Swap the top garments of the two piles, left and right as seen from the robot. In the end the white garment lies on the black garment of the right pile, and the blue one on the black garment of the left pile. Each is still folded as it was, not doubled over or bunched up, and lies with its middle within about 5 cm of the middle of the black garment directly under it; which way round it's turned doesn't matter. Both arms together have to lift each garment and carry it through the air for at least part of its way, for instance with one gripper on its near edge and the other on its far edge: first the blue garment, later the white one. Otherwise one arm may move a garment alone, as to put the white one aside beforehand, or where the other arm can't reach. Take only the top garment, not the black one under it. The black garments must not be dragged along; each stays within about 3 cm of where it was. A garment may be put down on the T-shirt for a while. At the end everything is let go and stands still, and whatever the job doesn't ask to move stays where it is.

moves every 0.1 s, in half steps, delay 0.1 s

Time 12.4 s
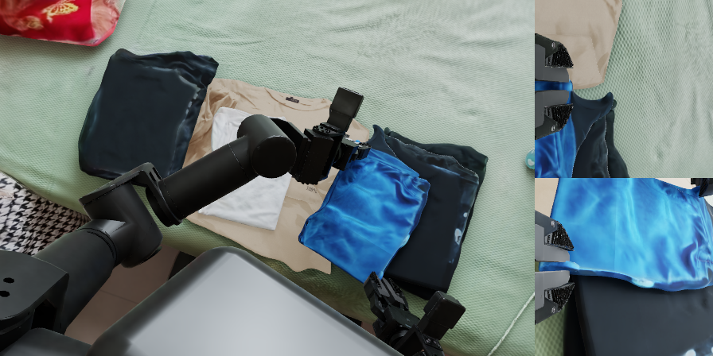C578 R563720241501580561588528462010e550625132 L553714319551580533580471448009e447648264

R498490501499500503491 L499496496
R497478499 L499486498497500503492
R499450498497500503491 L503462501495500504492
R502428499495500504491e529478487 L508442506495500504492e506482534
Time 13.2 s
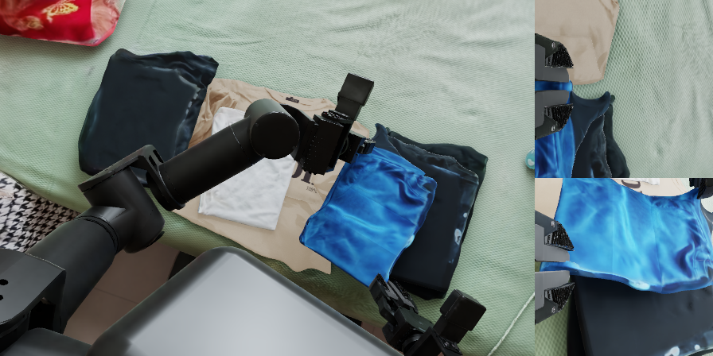C578 R562706240497582557587530461010e555621130 L553705318547583529581472449009e448645269

L502492508
L502492508
L502492508
L502492508
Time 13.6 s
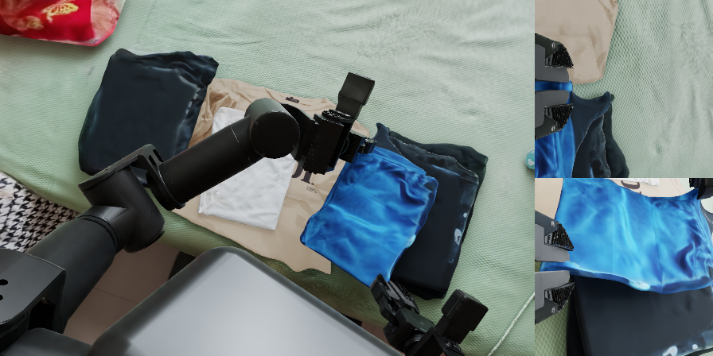C578 R562705240497582557587530461010e555621130 L553704319547583529581472449009e448645269

L502492508
L502494506
L501496504
hold
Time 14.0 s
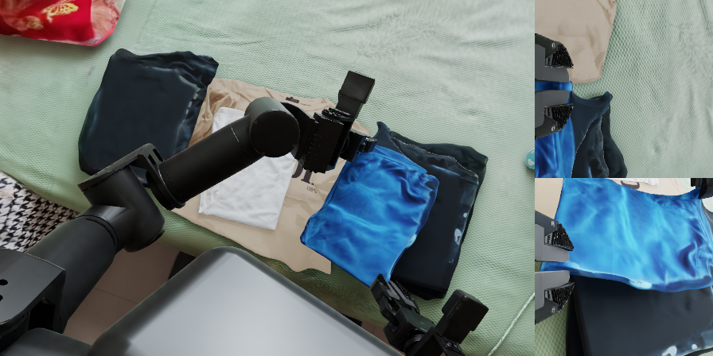C578 R562705240497582557587530461010e555621130 L554704319547583529581472449009e448644269

hold
hold
hold
hold
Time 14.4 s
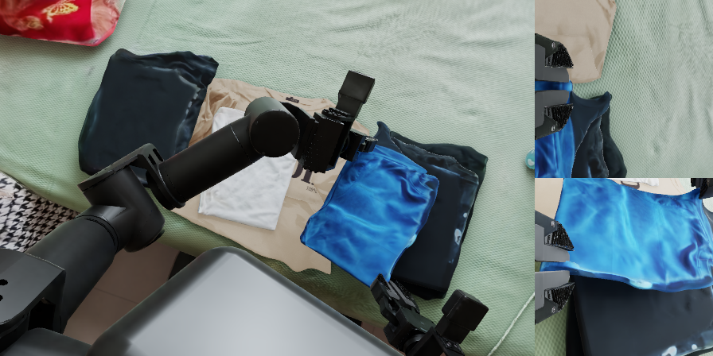C578 R562705240497582557587530461010e555621130 L554704319547583530581472449009e448644269

hold
R492494502 L491496505498500501492
R485488507501498502491 L481492508
R468478518501496504491 L457486517501496502492
R457472524499494504491e520514511 L438482523501492504492
